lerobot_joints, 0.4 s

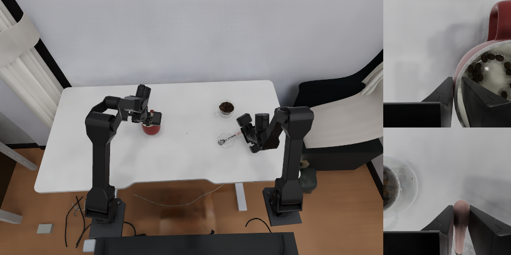R joints 2 130 37 44 -10 65, 392 -260 47, 64 20 -74, -62 -43 -66, 9. L joints -13 132 78 -19 -11 -4, 452 234 76, 32 12 -94, -10 -98 -16, 6. Camera -170 22 1032, 51 -3 -86, -4 -100 1
{"right_j1.pos": 1.6, "right_j2.pos": 130.0, "right_j3.pos": 37.1, "right_j4.pos": 44.2, "right_j5.pos": -10.5, "right_j6.pos": 65.1, "right_grip.pos": 11, "left_j1.pos": -13.1, "left_j2.pos": 131.9, "left_j3.pos": 77.6, "left_j4.pos": -18.8, "left_j5.pos": -10.8, "left_j6.pos": -4.0, "left_grip.pos": 7}

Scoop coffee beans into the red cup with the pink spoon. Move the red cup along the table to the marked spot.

{"right_j1.pos": -0.3, "right_j2.pos": 128.5, "right_j3.pos": 37.7, "right_j4.pos": 42.0, "right_j5.pos": -11.6, "right_j6.pos": 63.7, "right_grip.pos": 0, "left_j1.pos": -13.2, "left_j2.pos": 130.4, "left_j3.pos": 77.8, "left_j4.pos": -20.5, "left_j5.pos": -10.9, "left_j6.pos": -4.0, "left_grip.pos": 0}
